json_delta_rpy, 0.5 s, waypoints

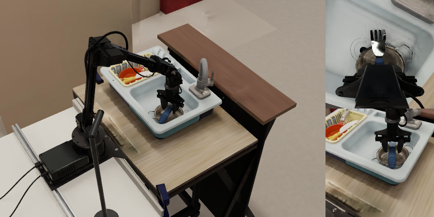R 297 -15 75, 1 1 -100, 38 -93 0, 32. Camera -323 -808 1041, 43 58 -69, 81 -59 0

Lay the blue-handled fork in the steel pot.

{"arm": {"position": {"x": -1.3, "y": 3.8, "z": 32.6}, "rotation": {"roll": -0.2, "pitch": 0.2, "yaw": 0.1}, "grip": 0.99}}
